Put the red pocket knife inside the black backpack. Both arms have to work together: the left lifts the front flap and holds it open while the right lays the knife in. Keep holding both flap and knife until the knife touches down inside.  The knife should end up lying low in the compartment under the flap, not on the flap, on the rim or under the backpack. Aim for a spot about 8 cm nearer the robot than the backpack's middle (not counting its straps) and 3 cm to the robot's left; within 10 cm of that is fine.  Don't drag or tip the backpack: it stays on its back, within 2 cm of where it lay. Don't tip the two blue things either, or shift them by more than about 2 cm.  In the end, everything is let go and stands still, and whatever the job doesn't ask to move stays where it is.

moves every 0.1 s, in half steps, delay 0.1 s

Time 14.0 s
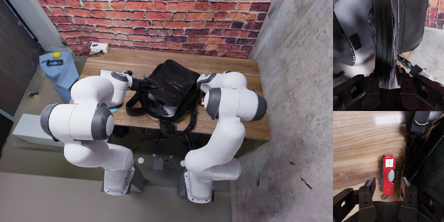C563 R582785425483597518403480516046e568647333 L486743416579558520544424547025e436636308

R494496470506498502500
R496494474
R496490478
R497488482
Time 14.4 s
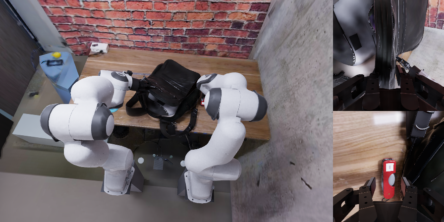C563 R582786423482597519404479517046e569647332 L486743416579558520544424547025e436636308

R495486484
R495486484
R495486484
R495488484
R495488486
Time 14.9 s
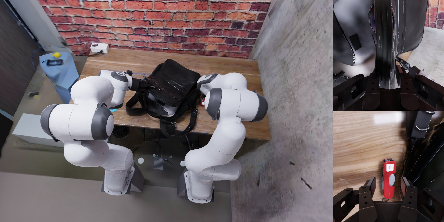C563 R582786423482596520404479516046e569647332 L486743416579558520544424547025e436636308

R497492490
R500494494
R500498496
R500498496
